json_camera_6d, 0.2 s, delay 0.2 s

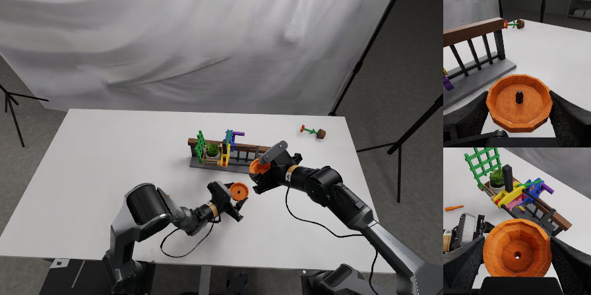R 122 62 721, -42 -7 90, 78 -54 32, 78. L 58 166 894, 70 -30 65, 65 64 -41, 69. Camera 910, 0 -57 -82
{"right": {"position": [0.122, 0.062, 0.721], "rotation": [-0.464, -0.838, -0.285, 0.779, -0.540, 0.318], "gripper": 0.078}, "left": {"position": [0.058, 0.166, 0.894], "rotation": [0.295, -0.713, -0.637, 0.654, 0.636, -0.410], "gripper": 0.069}}

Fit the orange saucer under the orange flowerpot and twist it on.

{"right": {"position": [0.092, -0.006, 0.746], "rotation": [-0.606, -0.674, -0.422, 0.488, -0.735, 0.471], "gripper": 0.064}, "left": {"position": [0.078, 0.128, 0.881], "rotation": [0.072, -0.759, -0.647, 0.933, 0.281, -0.226], "gripper": 0.056}}
